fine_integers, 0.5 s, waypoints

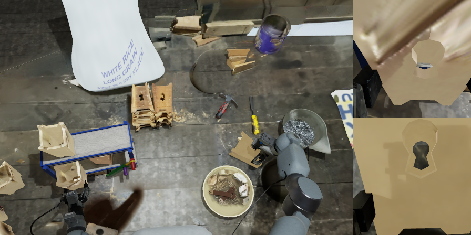R 517 -444 43, 15 21 -97, 81 -58 0, 85. L 405 435 137, 92 20 -35, 21 -98 0, 77. Camera 68 -4 1494, 43 -3 -90, -5 -100 1
51696,-44370,4267,-26660,-13706,-3491,8531,40539,43512,13737,-24719,-2676,-17184,7697

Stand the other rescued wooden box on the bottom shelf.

51694,-44402,4296,-26655,-13708,-3505,6080,49461,44964,13033,-24553,-2798,-17258,4872
